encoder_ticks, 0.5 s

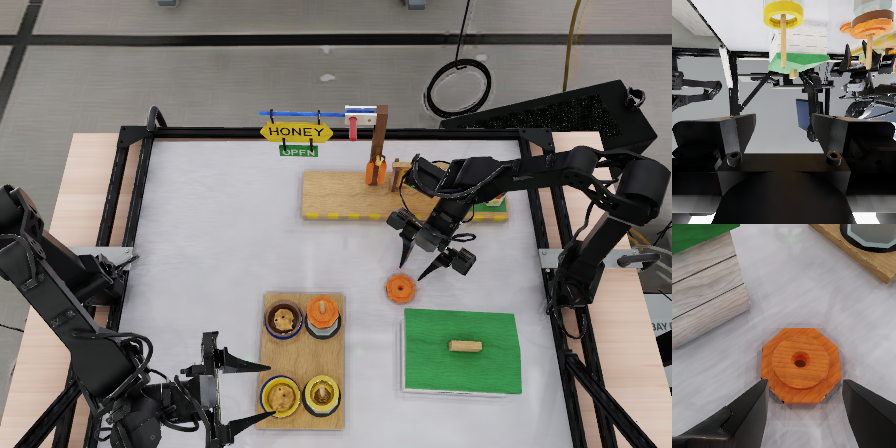R joints -29 97 47 -32 -44 -78, 33 -150 52, -56 43 -71, 61 79 0, 39. L joints -51 90 53 6 -57 -26, -215 106 208, 16 -95 -27, 99 16 1, 59. Camera -314 8 1000, 43 -1 -90, 0 -100 1
1720,3147,2587,1687,1548,1166,39,1465,3066,2648,2114,1395,1749,59

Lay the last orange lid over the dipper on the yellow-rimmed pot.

1752,3169,2573,1748,1556,1206,68,1465,3066,2648,2114,1395,1749,60
